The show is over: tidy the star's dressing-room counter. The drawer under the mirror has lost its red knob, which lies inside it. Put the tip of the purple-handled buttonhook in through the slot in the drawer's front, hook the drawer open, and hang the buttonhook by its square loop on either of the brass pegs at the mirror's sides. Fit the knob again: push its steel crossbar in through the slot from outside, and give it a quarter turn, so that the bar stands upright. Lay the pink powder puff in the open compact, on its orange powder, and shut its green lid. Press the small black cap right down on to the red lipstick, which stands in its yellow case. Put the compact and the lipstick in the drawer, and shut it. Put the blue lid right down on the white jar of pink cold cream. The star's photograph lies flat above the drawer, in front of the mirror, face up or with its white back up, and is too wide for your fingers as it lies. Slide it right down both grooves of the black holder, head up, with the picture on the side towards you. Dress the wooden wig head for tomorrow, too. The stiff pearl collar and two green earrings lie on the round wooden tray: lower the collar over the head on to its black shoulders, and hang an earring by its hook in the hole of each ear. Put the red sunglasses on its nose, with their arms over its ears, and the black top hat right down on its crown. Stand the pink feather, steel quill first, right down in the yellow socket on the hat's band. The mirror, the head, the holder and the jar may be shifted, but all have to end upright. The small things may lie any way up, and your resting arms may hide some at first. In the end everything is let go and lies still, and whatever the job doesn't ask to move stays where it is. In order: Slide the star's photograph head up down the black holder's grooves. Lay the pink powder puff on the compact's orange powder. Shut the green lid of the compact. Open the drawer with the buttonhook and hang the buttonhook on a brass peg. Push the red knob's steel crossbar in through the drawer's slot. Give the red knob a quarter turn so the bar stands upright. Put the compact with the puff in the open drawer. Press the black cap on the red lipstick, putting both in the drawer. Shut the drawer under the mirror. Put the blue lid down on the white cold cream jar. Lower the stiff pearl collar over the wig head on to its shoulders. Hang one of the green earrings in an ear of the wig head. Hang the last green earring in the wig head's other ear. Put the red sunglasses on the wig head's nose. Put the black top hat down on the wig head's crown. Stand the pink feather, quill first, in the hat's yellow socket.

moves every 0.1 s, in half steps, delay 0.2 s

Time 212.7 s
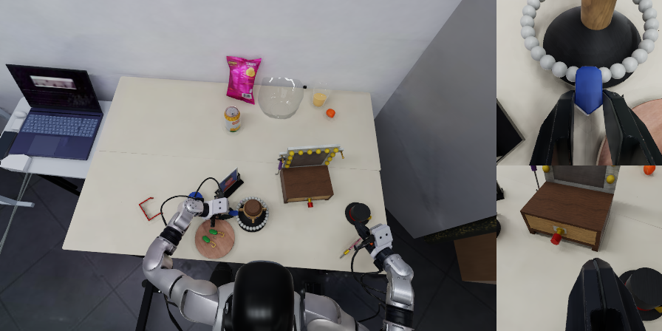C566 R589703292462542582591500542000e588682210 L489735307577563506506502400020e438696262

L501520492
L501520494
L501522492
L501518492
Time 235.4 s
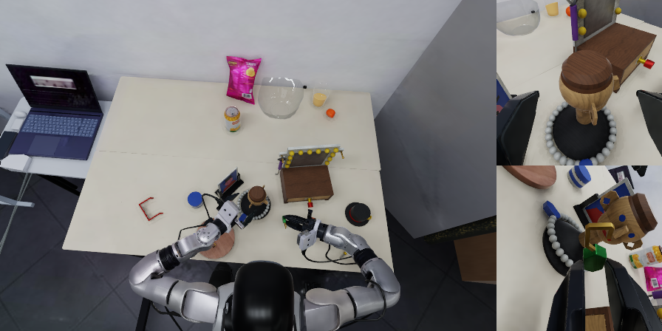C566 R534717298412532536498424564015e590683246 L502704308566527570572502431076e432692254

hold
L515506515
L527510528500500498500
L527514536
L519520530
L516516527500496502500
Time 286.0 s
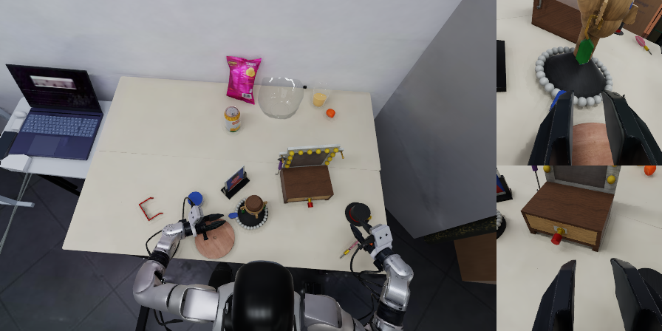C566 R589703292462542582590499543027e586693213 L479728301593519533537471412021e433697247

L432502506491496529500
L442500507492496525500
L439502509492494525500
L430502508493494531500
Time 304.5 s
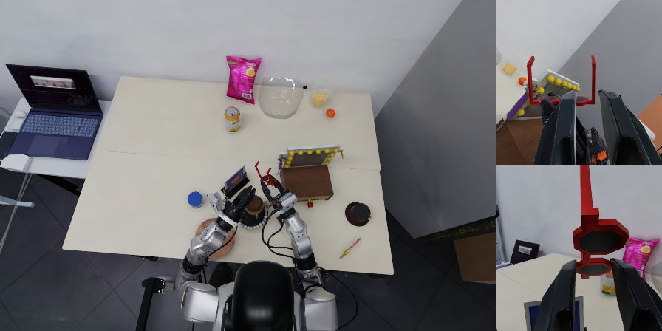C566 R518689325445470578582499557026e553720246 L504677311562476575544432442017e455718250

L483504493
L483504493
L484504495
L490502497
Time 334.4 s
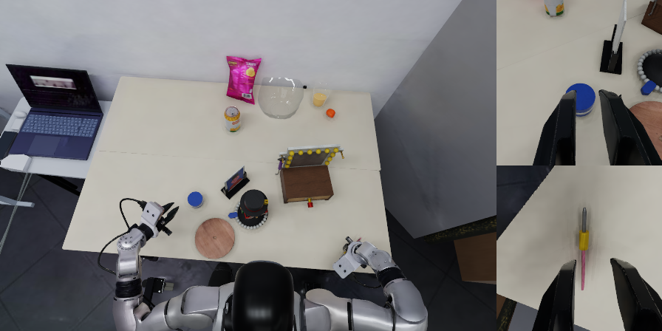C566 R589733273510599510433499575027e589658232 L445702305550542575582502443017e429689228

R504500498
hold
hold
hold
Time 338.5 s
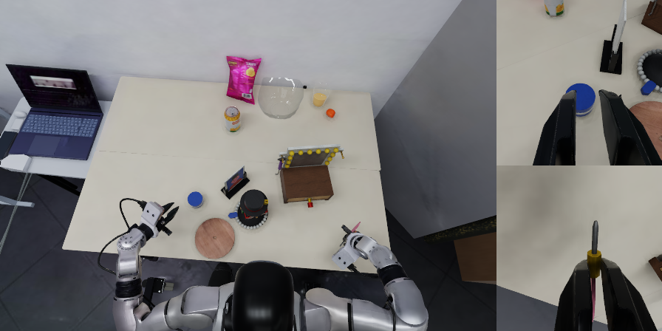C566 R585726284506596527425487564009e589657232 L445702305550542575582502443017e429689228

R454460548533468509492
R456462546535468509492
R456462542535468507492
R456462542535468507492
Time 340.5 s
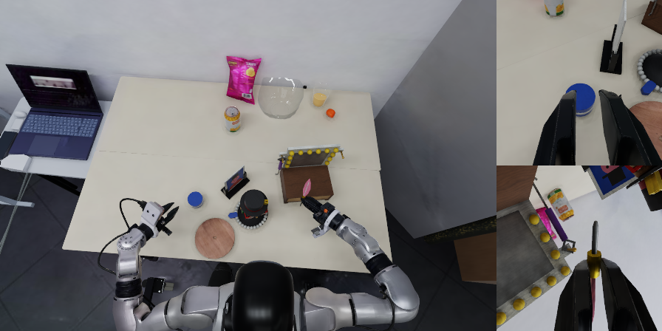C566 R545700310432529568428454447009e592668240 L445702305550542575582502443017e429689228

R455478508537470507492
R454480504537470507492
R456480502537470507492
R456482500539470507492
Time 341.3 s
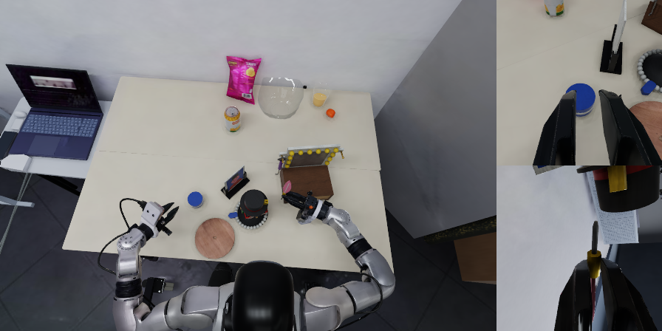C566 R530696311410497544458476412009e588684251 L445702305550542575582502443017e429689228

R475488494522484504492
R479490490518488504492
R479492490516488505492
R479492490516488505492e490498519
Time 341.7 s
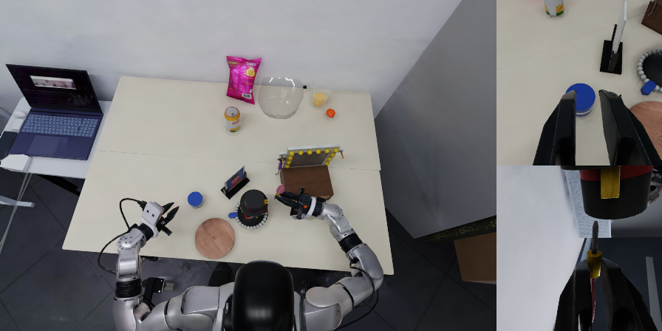C566 R525696310406489532469488406009e585690256 L445702305550542575582502443017e429689228

R479494490514488503492e490494519
R481494490512490503492
R487496491508492503492
R490492495506494503492
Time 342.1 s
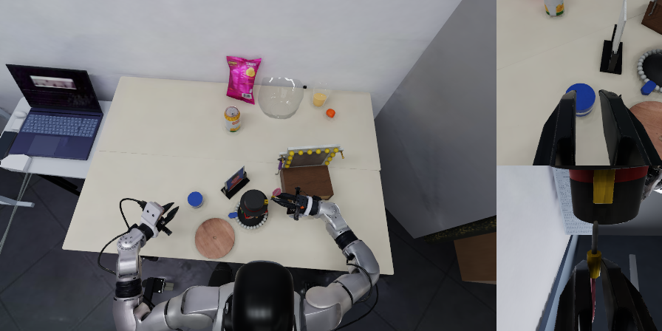C566 R523696309404486526475495403009e583691258 L445702305550542575582502443017e429689228

R492492497506496501492
R492492497504498502492
R492490497
R492490497
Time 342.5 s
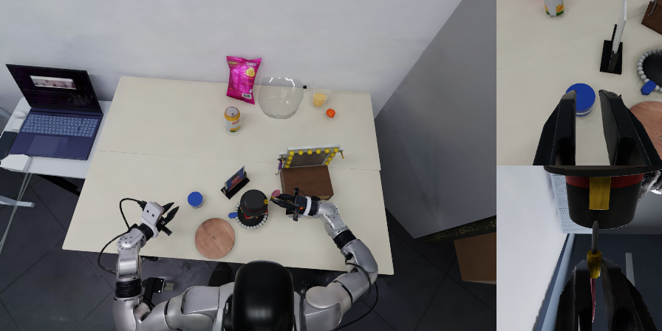C566 R522696308404484524477496403009e582691259 L445702305550542575582502443017e429689228

R494492497
R496494498
R498496498
hold
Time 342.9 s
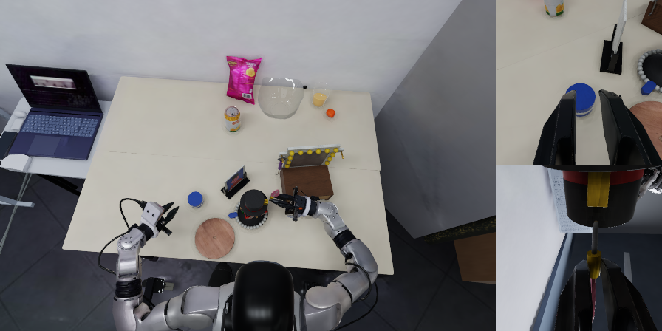C566 R521695308404484523477497403009e582691259 L445702305550542575582502443017e429689228

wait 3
R498504500
R496506500
R494510501500500502492
R496512502
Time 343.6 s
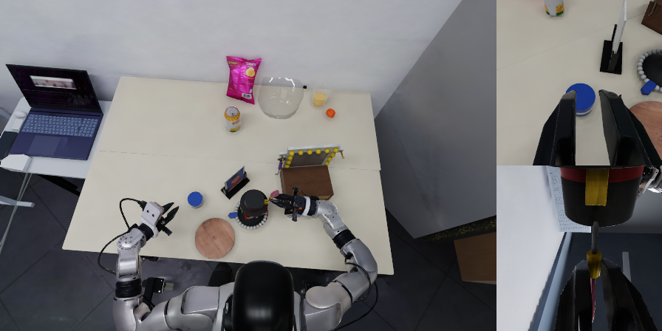C566 R521695308404483522478498403009e582691259 L445702305550542575582502443017e429689228

R498512502
R502510502
R502508502
R502506502
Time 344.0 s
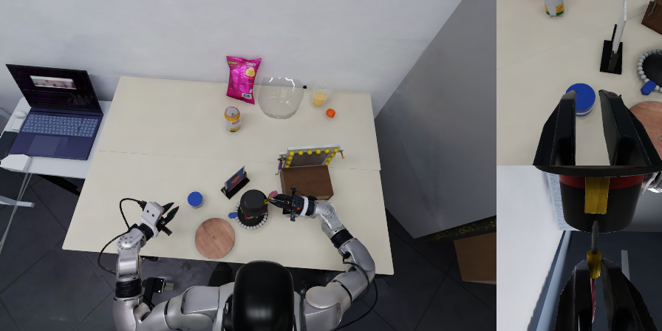C566 R520696308404482522478498402009e581692259 L445702305550542575582502443017e429689228

R502506500
R502506500
R502506500
hold
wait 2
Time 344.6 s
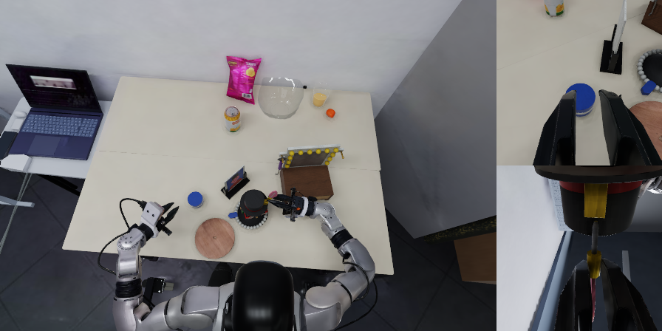C566 R520696308404482522478498403009e581692259 L445702305550542575582502443017e429689228

hold
R500504500
R498508500
R498510500
R498512500
R498514500
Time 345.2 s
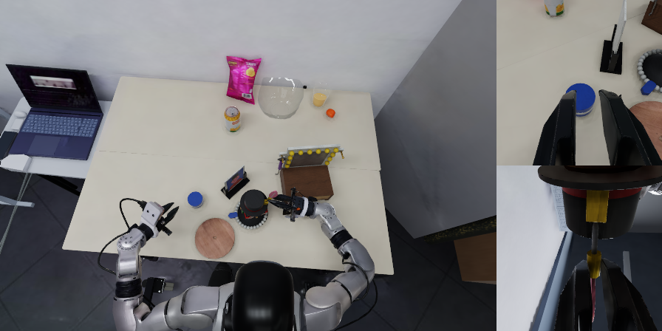C566 R520697308404482523477497403009e581693259 L445702305550542575582502443017e429689228

R496514500e495496508
R496516500e495496510
R498516500
R500510502
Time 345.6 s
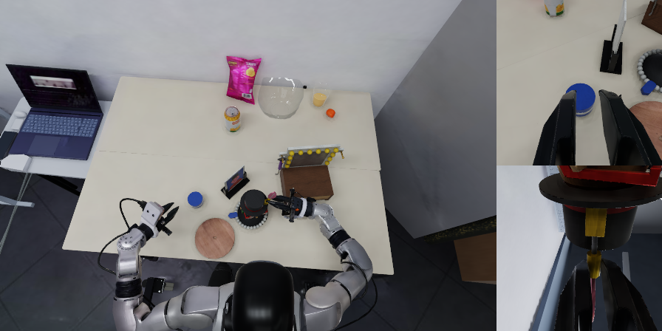C566 R519700308404483522478498403009e580694260 L445702305550542575582502443017e429689228

hold
hold
hold
hold
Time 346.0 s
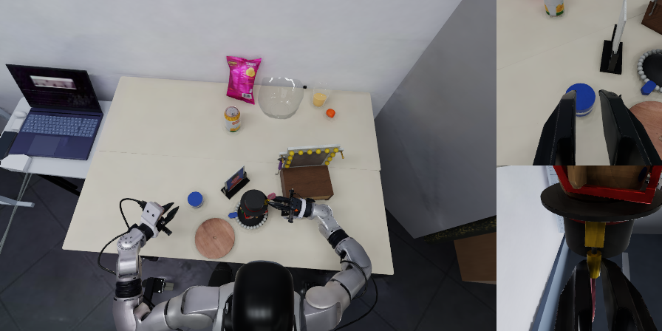C566 R519702308404483522478498403009e579694261 L445702305550542575582502443017e429689228

R500500500498500502514
R500500500498500502512
R500498500498500500509
hold
hold
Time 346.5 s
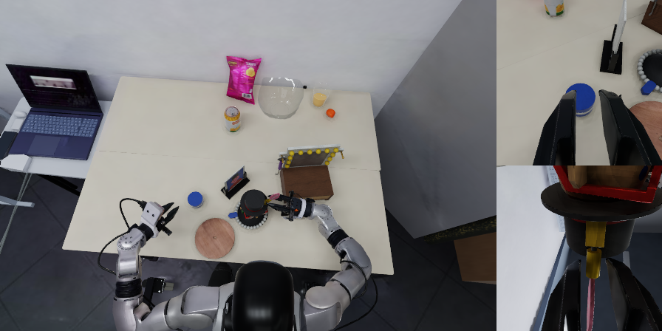C566 R519701308404482523477497403019e579694261 L445702305550542575582502443017e429689228

hold
hold
hold
R522504496
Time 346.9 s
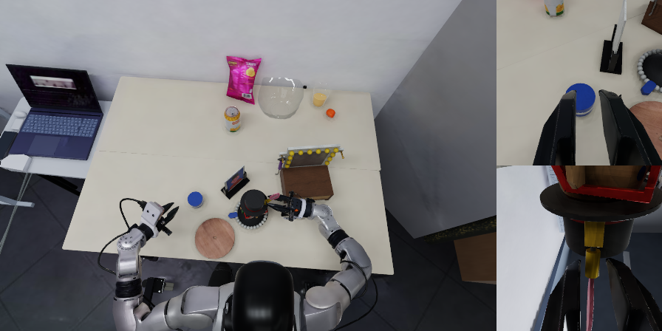C566 R519701308404482523478497403020e580694261 L445702305550542575582502443017e429689228

R545508490
R569504488
R573494489
R559488491
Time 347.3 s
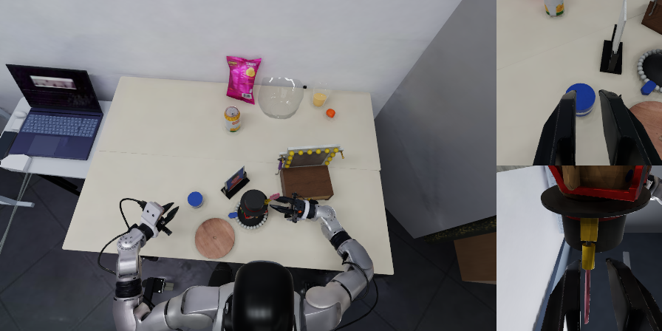C566 R523703306404483522478496402020e581693259 L445702305550542575582502443017e429689228

R548488494
R542488494
R538488497
R534490497
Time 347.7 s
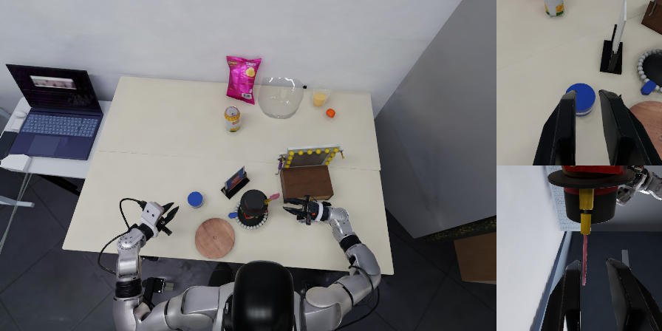C566 R533701304404483522478496402020e584691256 L445702305550542575582502443017e429689228

R528494498
R524496498
R522496498
R522496498
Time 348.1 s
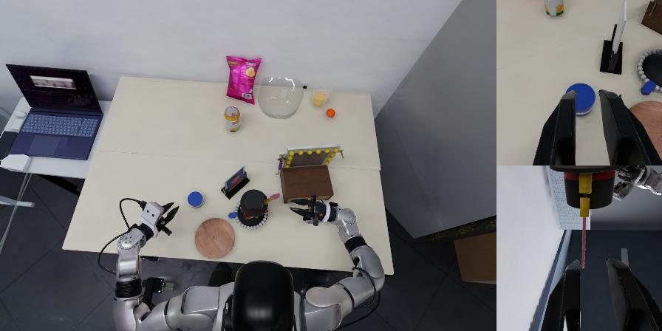C566 R538699303404482522479497402020e585690254 L445702305550542575582502443017e429689228

R522496500
R520498500
R514500501
R510500501
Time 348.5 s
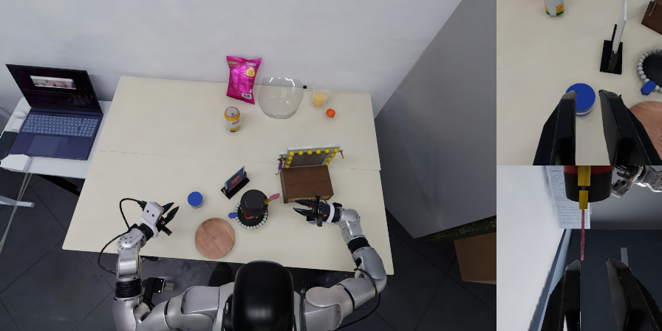C566 R540698303404482522479497402020e586689253 L445702305550542575582502443017e429689228

R508500501
R506502501
R506502501
R504502502
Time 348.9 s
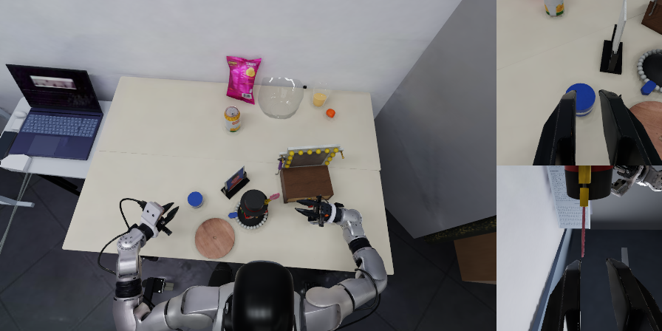C566 R541698303404482522478496402020e586689253 L445702305550542575582502443017e429689228

R504500502
hold
hold
hold
hold
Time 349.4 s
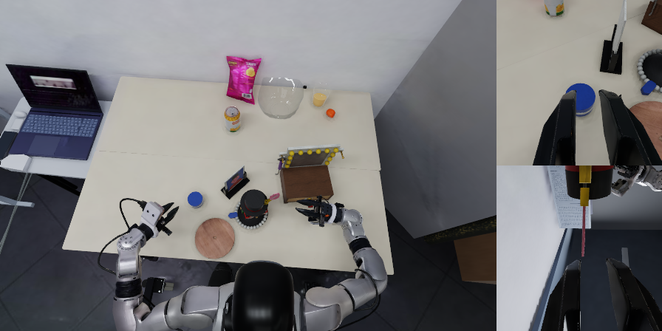C566 R542698303404482522478497403020e586689253 L445702305550542575582502443017e429689228

hold
hold
hold
hold
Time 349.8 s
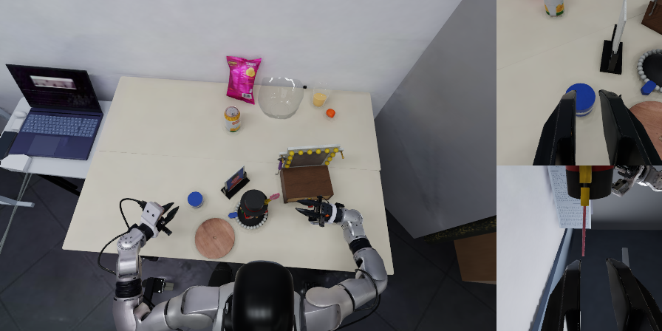C566 R542698303404482522478497403020e586689253 L445702305550542575582502443017e429689228

hold
hold
hold
hold
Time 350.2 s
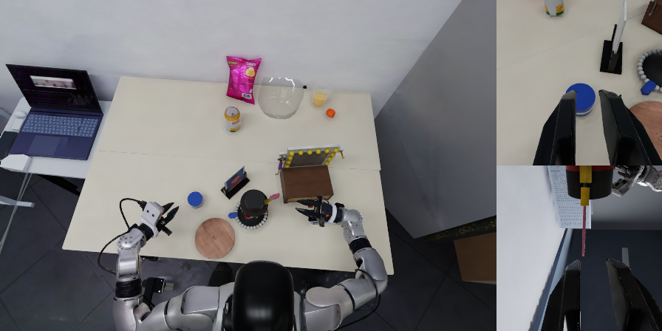C566 R542698303404482522478497403020e586689253 L445702305550542575582502443017e429689228

hold
hold
hold
hold
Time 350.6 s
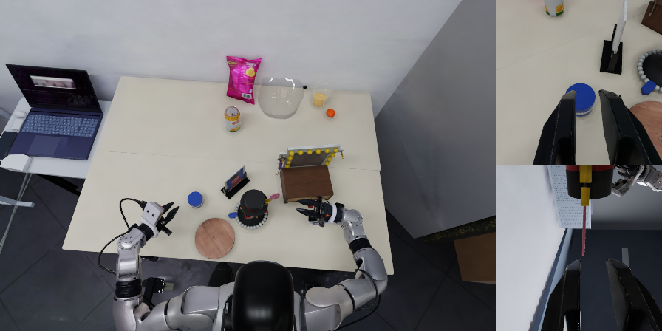C566 R542698303404482522478497403020e586689253 L445702305550542575582502443017e429689228

done
